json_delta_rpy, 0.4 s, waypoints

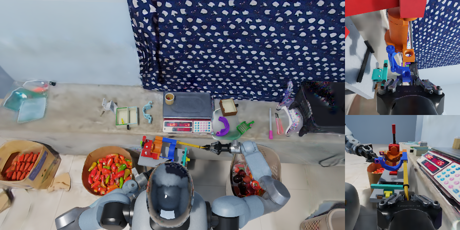R 462 -196 22, 12 92 -36, 99 -12 4, 11. L 354 22 47, 63 -77 -8, -8 -16 98, 22. Camera -88 -12 1334, 52 2 -85, 4 -100 0

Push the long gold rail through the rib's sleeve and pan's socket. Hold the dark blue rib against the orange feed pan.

{"right": {"position": {"x": 1.9, "y": 10.2, "z": 2.8}, "rotation": {"roll": 0.3, "pitch": -0.7, "yaw": -0.6}, "grip": 0.00}, "left": {"position": {"x": -0.1, "y": 0.1, "z": 0.5}, "rotation": {"roll": 0.0, "pitch": 0.1, "yaw": 0.0}, "grip": 0.00}}
